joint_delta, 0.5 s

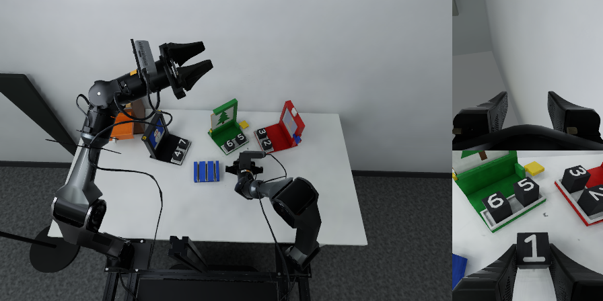R joints 44 108 -41 70 -35 -36, 359 -116 47, 76 1 -65, 1 -100 -1, 34. L joints -17 89 -114 -88 50 67, 328 11 619, 35 -91 24, 93 36 0, 49. Camera -98 -50 1001, 47 1 -88, 3 -100 1

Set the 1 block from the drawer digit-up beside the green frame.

R505539506450474569466 L513464582590498424501
